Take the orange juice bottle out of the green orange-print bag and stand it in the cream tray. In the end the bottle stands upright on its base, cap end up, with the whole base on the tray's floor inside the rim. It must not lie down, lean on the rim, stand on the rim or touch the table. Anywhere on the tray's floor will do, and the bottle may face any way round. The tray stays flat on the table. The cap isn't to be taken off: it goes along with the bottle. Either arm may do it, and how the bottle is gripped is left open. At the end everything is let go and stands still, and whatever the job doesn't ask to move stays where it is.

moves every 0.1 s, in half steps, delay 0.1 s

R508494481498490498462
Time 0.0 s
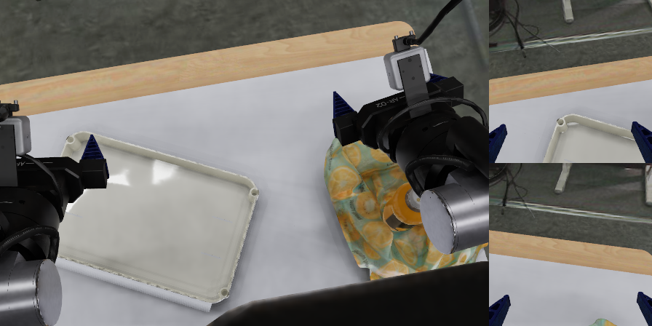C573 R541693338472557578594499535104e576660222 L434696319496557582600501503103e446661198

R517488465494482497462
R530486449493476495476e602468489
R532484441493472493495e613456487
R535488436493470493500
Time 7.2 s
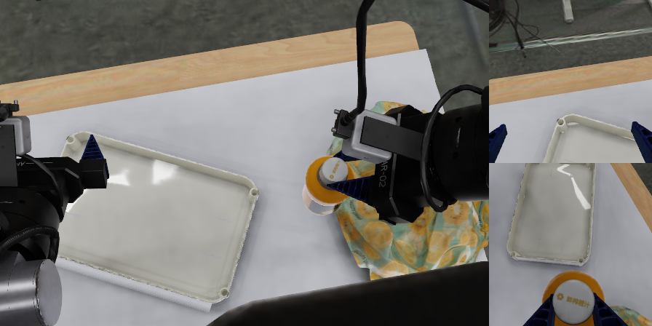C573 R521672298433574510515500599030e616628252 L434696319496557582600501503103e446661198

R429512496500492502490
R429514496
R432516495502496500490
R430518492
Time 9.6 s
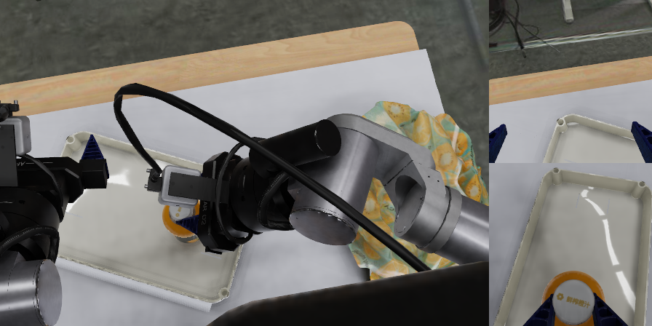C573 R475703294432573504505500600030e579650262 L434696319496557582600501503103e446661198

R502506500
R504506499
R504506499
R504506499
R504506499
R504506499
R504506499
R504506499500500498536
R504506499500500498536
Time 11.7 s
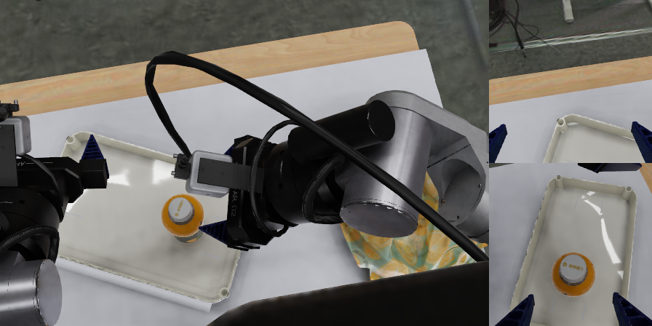C573 R485686293432574504506500600065e588645264 L434696319496557582600501503103e446661198

R504486501
hold
hold
hold
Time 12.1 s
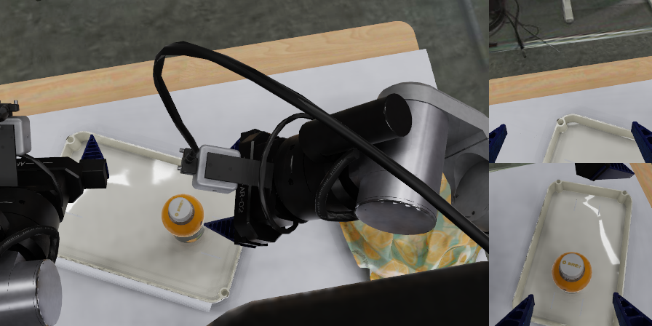C573 R486683293432573504505499600065e589644265 L434696319496557582600501503103e446661198

hold
hold
hold
hold
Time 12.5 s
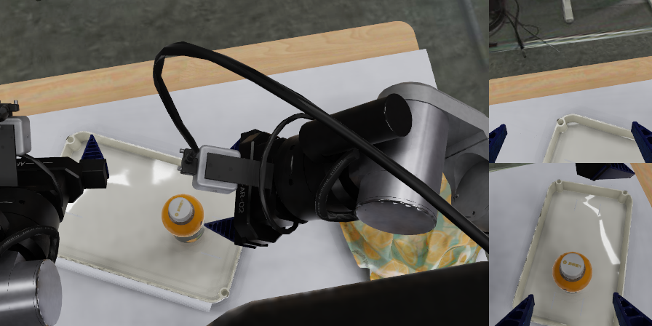C573 R486683293432573504505499600065e589644265 L434696319496557582600501503103e446661198

hold
hold
hold
hold
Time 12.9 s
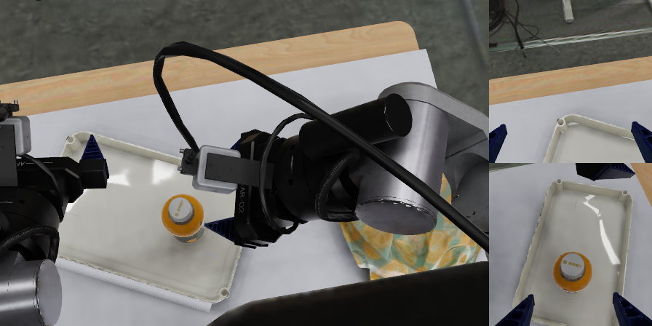C573 R486683293432573504505499600065e589644265 L434696319496557582600501503103e446661198

hold
hold
hold
hold
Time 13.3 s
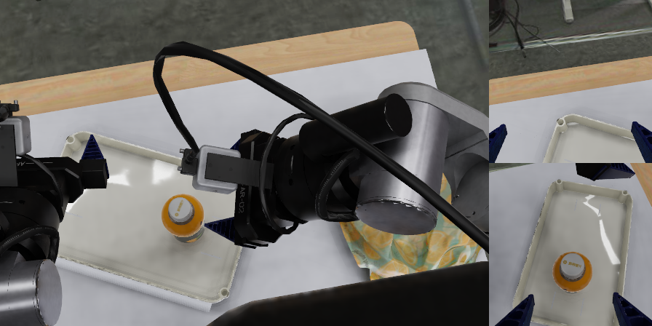C573 R486683293432573504505499600065e589644265 L434696319496557582600501503103e446661198

done
